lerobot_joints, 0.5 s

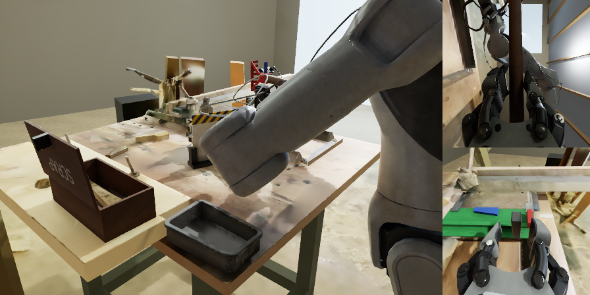R joints -159 60 119 -84 51 20 -42, 657 -253 112, 97 6 -25, 6 -100 0, 49. L joints 44 -47 -17 -126 -47 0 15, 351 -81 236, 50 -86 1, 1 1 100, 26. Camera -155 789 427, 64 -67 -37, -73 -69 0
{"right_j1.pos": -159.2, "right_j2.pos": 60.2, "right_j3.pos": 118.6, "right_j4.pos": -83.7, "right_j5.pos": 51.1, "right_j6.pos": 20.1, "right_j7.pos": -41.6, "right_grip.pos": 41, "left_j1.pos": 43.7, "left_j2.pos": -46.6, "left_j3.pos": -16.5, "left_j4.pos": -125.5, "left_j5.pos": -47.3, "left_j6.pos": 0.0, "left_j7.pos": 15.3, "left_grip.pos": 21}

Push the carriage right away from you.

{"right_j1.pos": -152.6, "right_j2.pos": 55.6, "right_j3.pos": 107.3, "right_j4.pos": -92.0, "right_j5.pos": 35.5, "right_j6.pos": 15.6, "right_j7.pos": -46.3, "right_grip.pos": 41, "left_j1.pos": 43.7, "left_j2.pos": -46.6, "left_j3.pos": -16.5, "left_j4.pos": -125.5, "left_j5.pos": -47.3, "left_j6.pos": 0.0, "left_j7.pos": 15.3, "left_grip.pos": 0}
